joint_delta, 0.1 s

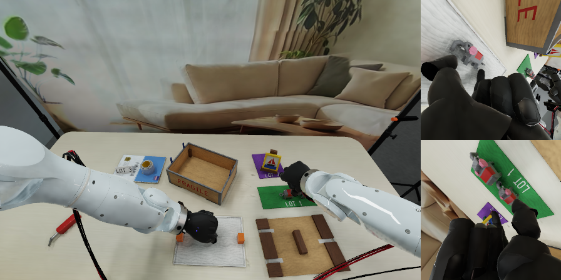R joints -56 -23 26 -101 -56 8 20, 472 -312 84, 2 -2 -100, -100 -3 -1, 40, tips -12 -128 195, -10 -176 193, -20 -127 109, -5 -129 101, 11 -125 93. L joints 5 -65 52 -94 75 7 19, 342 18 23, 21 1 -98, 7 -100 1, 44, tips -32 107 193, -32 162 189, -33 122 110, -15 126 104, -3 128 97. Camera 82 -11 704, 72 1 -70, 0 -100 -1

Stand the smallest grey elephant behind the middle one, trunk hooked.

R500500500500500500501504t501499500i501501500m500500500r500500500l500500500 L506498500512501502505499m500500500
